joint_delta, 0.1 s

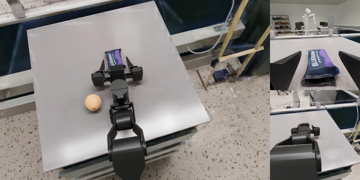R joints 3 145 75 67 0 1, 614 31 45, 100 6 -6, 6 -100 -1, 86. Camera 153 0 764, 42 -4 -91, -11 -99 -1

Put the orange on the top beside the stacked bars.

R502441486442496497501
